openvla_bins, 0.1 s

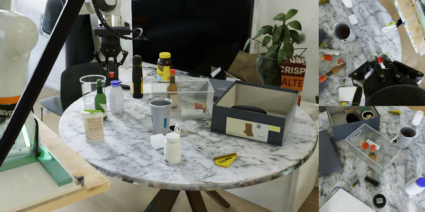R -185 -126 1352, 2 99 16, -99 4 -11, 24. Camera 596, 0 -93 -38

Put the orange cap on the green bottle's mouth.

122 127 132 128 128 128 1
